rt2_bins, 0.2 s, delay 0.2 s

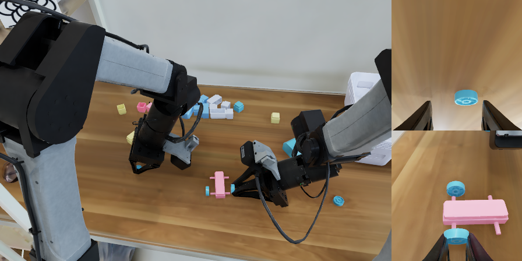R 231 -25 18, -9 88 -47, 99 11 1, 17. L 280 201 23, -5 46 -89, -99 -11 0, 43. Camera -108 -13 554, 67 13 -73, 13 -99 -6

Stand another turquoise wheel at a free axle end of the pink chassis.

0 128 128 128 128 128 128 224 127 128 128 128 128 128 142
